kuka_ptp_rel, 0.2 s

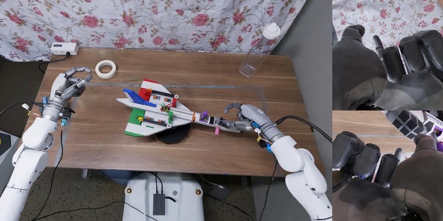R joints -88 -55 23 -129 -3 -11 24, 478 -243 209, 16 60 -78, -97 25 0, 32, tips -40 -147 233, -37 -188 235, -13 -144 135, 8 -147 132, 28 -154 129. L joints 70 50 -8 -107 -48 -4 -3, 575 288 349, 35 -94 2, 91 34 -25, 20, tips -58 150 223, -58 179 224, -25 147 126, -5 154 128, 13 161 121. Camera 149 4 947, 43 0 -90, 2 -100 1

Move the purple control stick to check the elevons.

R: PTP_REL {A1 6.24, A2 -3.35, A3 -3.19, A4 -6.21, A5 -0.37, A6 -10.90, A7 3.84}
R: GRIP(30.2)
L: GRIP(22.7)
